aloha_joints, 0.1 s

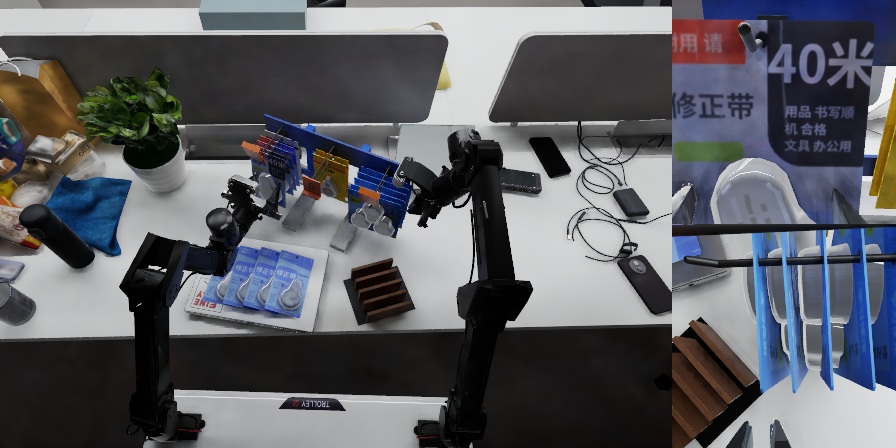R joints 2 120 134 -91 -28 -61, 428 -214 229, 14 47 -87, 91 -41 -7, 11. L joints -13 124 62 69 11 0, 555 141 146, 91 -40 7, -40 -92 1, 68. Camera -103 -48 987, 54 0 -84, 3 -100 1
[-0.226, 2.166, 1.079, 1.211, 0.191, 0.005, 0.78, 0.036, 2.090, 2.332, -1.592, -0.490, -1.057, 0.13]

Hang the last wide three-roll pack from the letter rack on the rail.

[-0.226, 2.166, 1.079, 1.211, 0.191, 0.005, 0.31, 0.036, 2.081, 2.334, -1.594, -0.496, -1.062, 0.12]
